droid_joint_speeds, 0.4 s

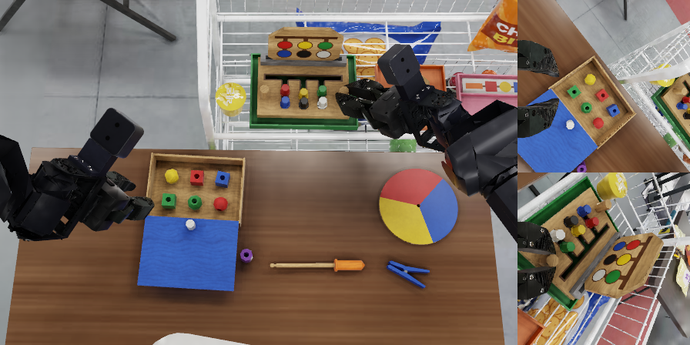R joints -47 -42 57 -75 -46 32 20, 619 -175 67, 54 51 -67, 68 -73 -1, 16. L joints -63 61 -65 -117 109 69 35, 409 173 154, 28 -25 -93, -67 -75 0, 32. Camera 148 -12 1070, 31 0 -95, -2 -100 0

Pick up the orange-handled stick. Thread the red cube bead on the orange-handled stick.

[0.00, -0.01, 0.00, 0.00, 0.01, -0.01, 0.03, 0.66, 0.00, 0.00, 0.00, 0.00, 0.00, 0.00, 0.00, 0.66]
